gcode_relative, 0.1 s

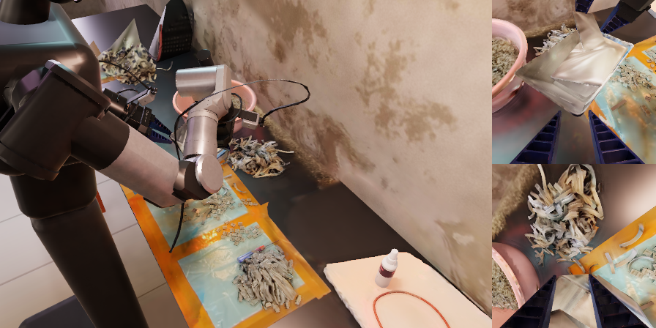R 414 11 119, 37 15 -92, -62 -70 -36, 43. L 273 130 119, 72 -44 -55, -50 -86 3, 37. Camera -16 -743 839, 40 61 -68, 84 -54 0

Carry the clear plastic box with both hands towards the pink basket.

T1 G91 G1 X-8.8 Y12.2 Z-0.2 A-0.1 B-0.1 C1.3 S42.1
T2 G91 G1 X-11.0 Y9.0 Z-0.4 A-0.1 B-0.2 C1.4 S36.0
